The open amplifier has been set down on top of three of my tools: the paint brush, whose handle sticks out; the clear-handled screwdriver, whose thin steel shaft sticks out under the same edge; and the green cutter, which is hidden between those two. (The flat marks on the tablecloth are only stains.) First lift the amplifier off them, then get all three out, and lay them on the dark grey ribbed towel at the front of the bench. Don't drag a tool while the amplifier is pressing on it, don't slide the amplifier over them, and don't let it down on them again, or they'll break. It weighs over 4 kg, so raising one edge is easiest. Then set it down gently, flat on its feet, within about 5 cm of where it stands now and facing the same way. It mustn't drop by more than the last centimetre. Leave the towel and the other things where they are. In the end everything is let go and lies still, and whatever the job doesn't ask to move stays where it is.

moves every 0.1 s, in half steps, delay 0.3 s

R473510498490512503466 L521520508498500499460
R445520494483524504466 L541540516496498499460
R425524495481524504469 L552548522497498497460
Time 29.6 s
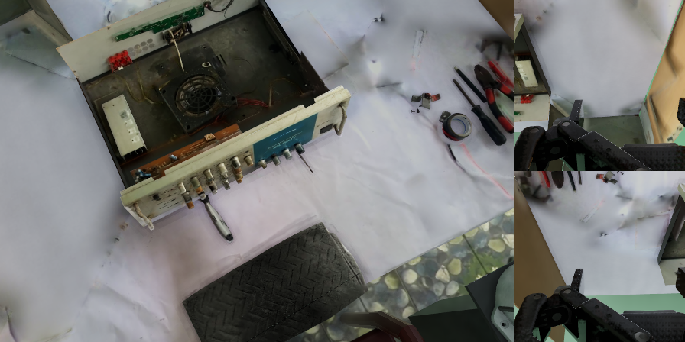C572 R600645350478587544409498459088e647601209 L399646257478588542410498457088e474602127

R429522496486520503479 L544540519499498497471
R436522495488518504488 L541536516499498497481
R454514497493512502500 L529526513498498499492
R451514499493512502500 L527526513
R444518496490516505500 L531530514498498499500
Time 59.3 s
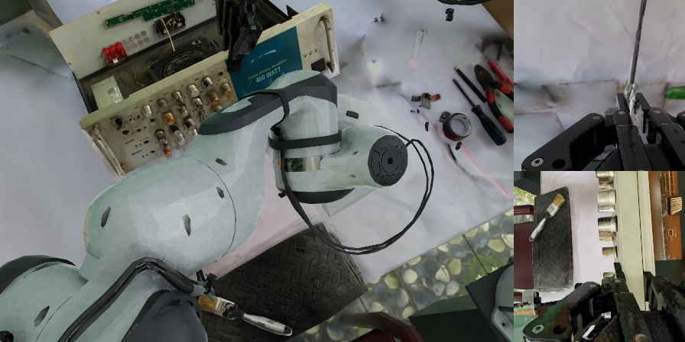C572 R487681354485581443462548579018e589608319 L518729341473586543415500447013e461609249

R497476492
R497476492
R497476492
R497476492
R497476492
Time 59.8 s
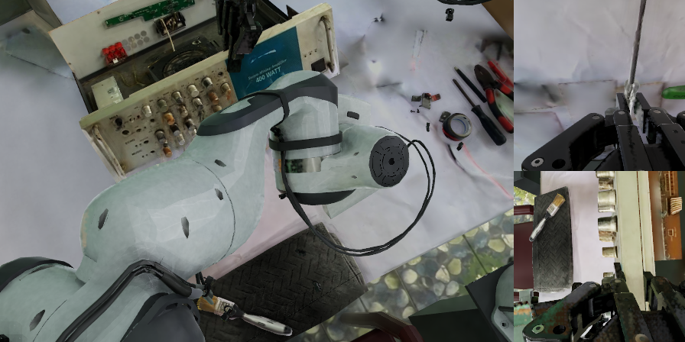C572 R487681354485581443462548579018e589608319 L518730342473586543415500447013e461607247

R497476492
R497476492
R497476492
R497476492
R497476492 L501498470500496500490
R497476492 L501498441498492499490
R497476492 L501494419500490500490
R497476492 L499490423502492501490
R497476492 L498494426500492500490
R497476492 L498496450
R497476492 L497494452500496500490
R497476492 L498496439500494500490
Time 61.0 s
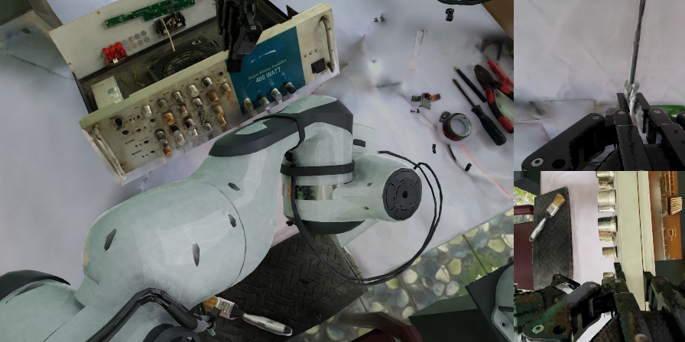C572 R487681354485581443462548579018e589608319 L519729324471587540419500441013e462601242

R497476492 L499496418500492500490
R497476492 L498492448502494501490
R497476492 L497494452502494501490e512476468
R497476492 L497498441500494500490e513476466
R497476492 L500496421500494500490
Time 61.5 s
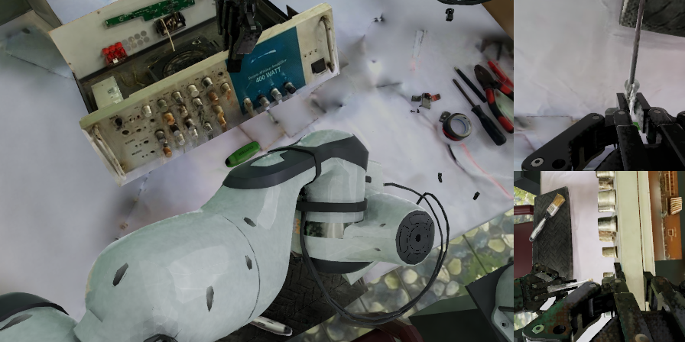C572 R487681354485581443462548579018e589608319 L519728311469587539422500438013e463595236

R497476492 L500492451
R497476492 L496498454501494498490
R497476492 L495502445501490498490
R497476492 L498500437500492500490
R497476492 L500504451502494501490
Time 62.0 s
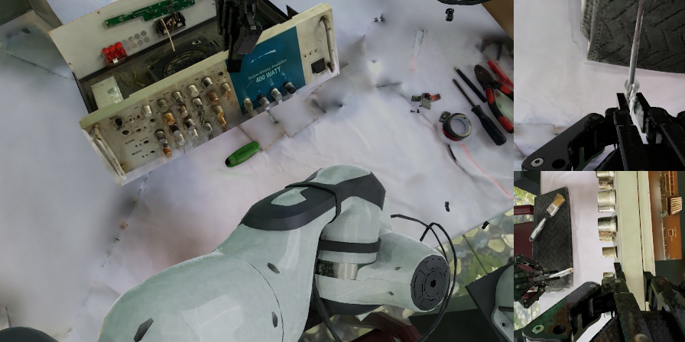C572 R487681354485581443462548579018e589608319 L519728297467587537425500434013e466590228

R497476492 L499516463500492500490
R497476492 L496524464500492500490
R497476492 L499512480
R497476492 L500512489502496501490
R497476492 L497516492501494498490
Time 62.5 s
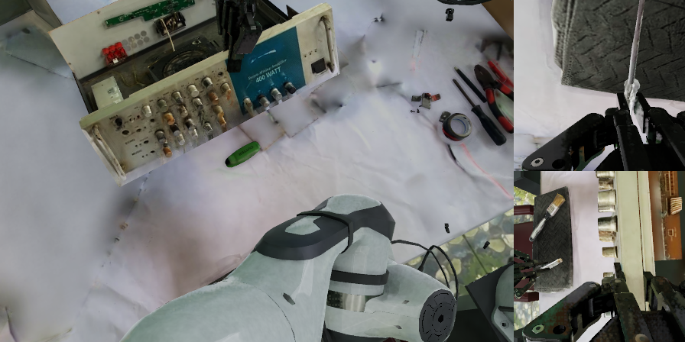C572 R487681354485581443462548579018e589608319 L519730284464587535430499429013e467589226

R497476492 L497520490
R497476492 L500516496500496500490
R497476492 L500514496
R497476492 L500514494e515504501
R497476492 L500514496e514502497
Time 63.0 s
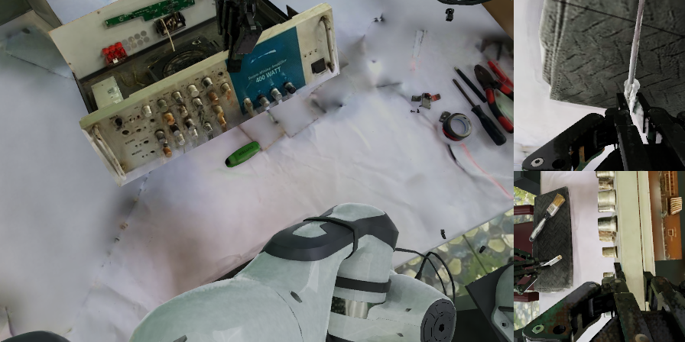C572 R487681354485581443462548579018e589608319 L519734281463587533432500426013e468590228

R497476492 L501512496
R497476492 L499506497
R497476492 L497504501
R497476492
R497476492
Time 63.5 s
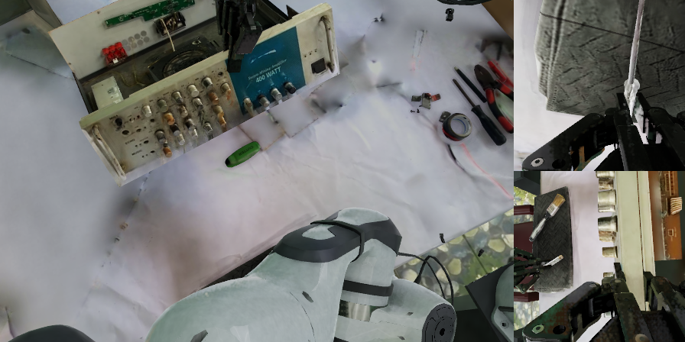C572 R487681354485581443462548579018e589608319 L519737280463587533433499426013e470591228

R497476492
R497476492
R497476492
R497476492
R497476492
R497476492
R497476492
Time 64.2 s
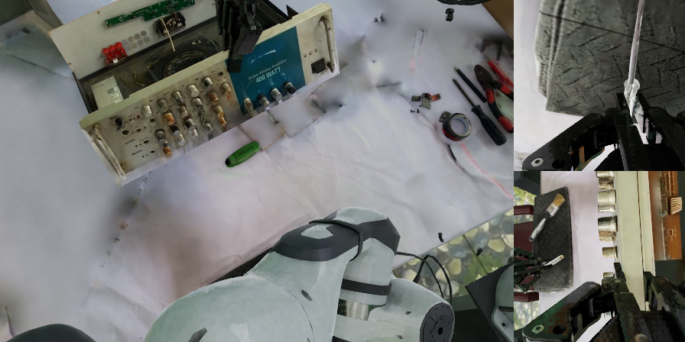C572 R487681354485581443462548579018e589608319 L519737280463587533433500426013e470591229

R497476492
R497476492
R497476492 L500498500500500500540
R497476492 L500496500500500500540
R497476492 L501494498500500500538
R497476492 L501492496500500500528
R497476492 L501464496500498500540
R497476492 L499436502500498500540
R497476492 L484444530501504503535
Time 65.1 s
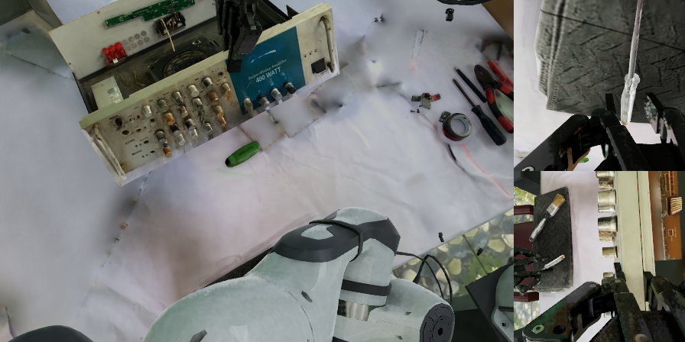C572 R487681354485581443462548579018e589608319 L519736280463587534433500426039e470591228

R497476492 L470478551501508503525
R497476492 L466508562499508502515
R497476492 L472512567500508500506
R497476492 L476510564501508503500
R497476492 L476520562501506503500
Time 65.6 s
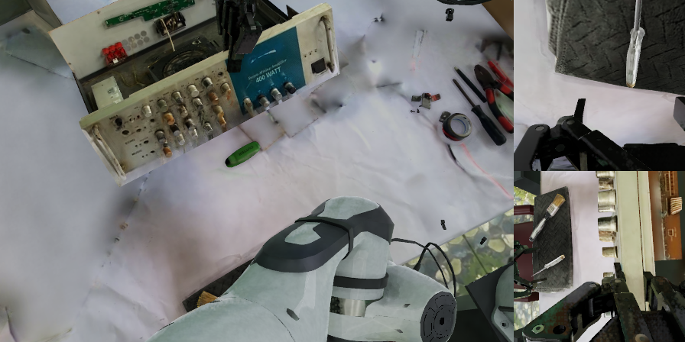C572 R487681354485581443462548579018e589608319 L515728289463586536430500428088e467587223

R497476492 L483516545
R497476492 L482514547502506501500e501514520
R497476492 L479512554502508501500e502514518
R497476492 L472518567502508501500
R497476492 L482516547
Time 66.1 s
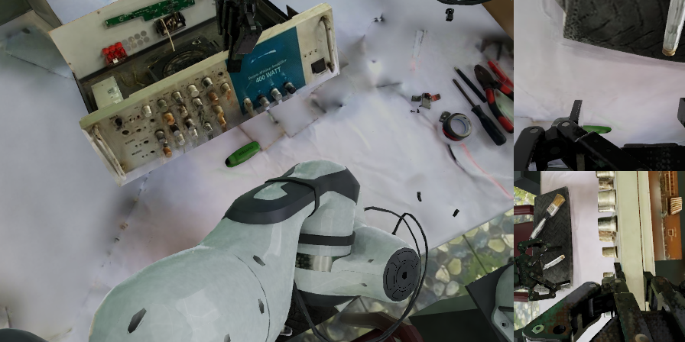C572 R487681354485581443462548579018e589608319 L509731303464585539427500432088e465591231

R497476492 L483514545501506503500
R497476492 L478510552503508503500
R497476492 L467518569503508503500
R497476492 L481518544
R497476492 L482512540502506501500
